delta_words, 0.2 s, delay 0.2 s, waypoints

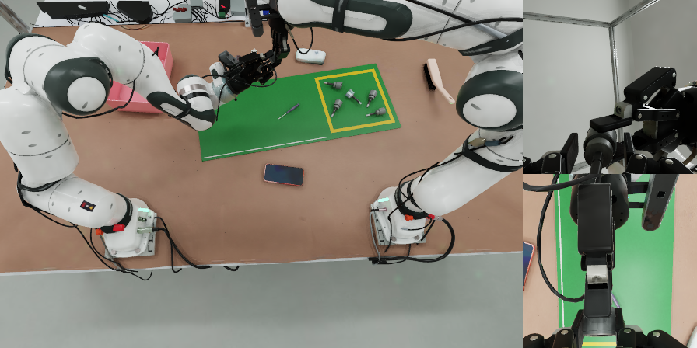R 55 642 603, -5 100 -1, -20 0 98, 31. L 46 652 600, 82 -54 17, -53 -84 -11, 46. Camera 1018, 1 95 31, 100 -1 0

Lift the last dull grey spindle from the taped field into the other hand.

R right 1 near 1 tipaway 0 close 31 L near 1 tipaway 0 close 40
